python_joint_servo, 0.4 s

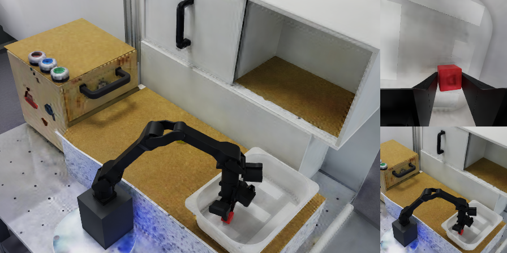R joints -54 127 101 -59 14 23, 226 -383 40, -15 -20 -97, -96 -19 19, 30. Camera -565 -838 1184, 59 48 -65, 67 -74 6
arm.servo_j([-0.946, 2.211, 1.756, -1.029, 0.241, 0.401])
arm.gripper.move(0.030)

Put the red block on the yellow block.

arm.servo_j([-0.945, 2.197, 1.819, -1.108, 0.242, 0.402])
arm.gripper.move(0.018)
